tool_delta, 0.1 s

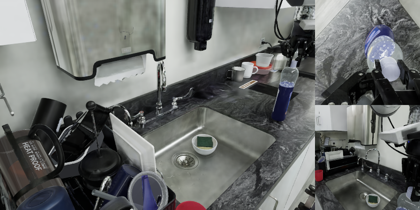R 555 263 845, -1 100 -1, -100 -1 4, 31. Camera 668, -1 47 88, 100 2 0

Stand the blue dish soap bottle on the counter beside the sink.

R498496505501499503469
